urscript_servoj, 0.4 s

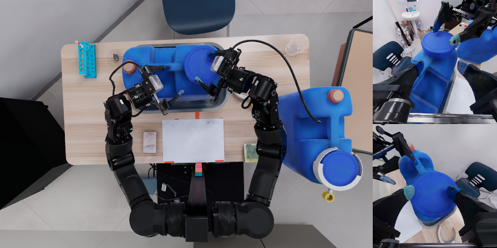R joints 76 19 -32 60 69 35 -68, 460 -21 445, 44 78 -45, 87 -49 0, 74. L joints -62 -30 22 74 -77 -40 68, 424 64 435, 43 -84 -34, -89 -45 -1, 75. Camera 304 0 1214, -2 5 -100, -3 -100 -4
servoj([1.3285, 0.3284, -0.5642, 1.0431, 1.2124, 0.6133, -1.1921]) # right
rq_move(54) # right
servoj([-1.0819, -0.5272, 0.3889, 1.2858, -1.3434, -0.6922, 1.1831]) # left
rq_move(52) # left

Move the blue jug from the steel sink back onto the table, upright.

servoj([1.3334, 0.4569, -0.5186, 1.1482, 1.3365, 0.5949, -1.3271]) # right
rq_move(56) # right
servoj([-1.0777, -0.5301, 0.3857, 1.2840, -1.3404, -0.6923, 1.1796]) # left
rq_move(54) # left
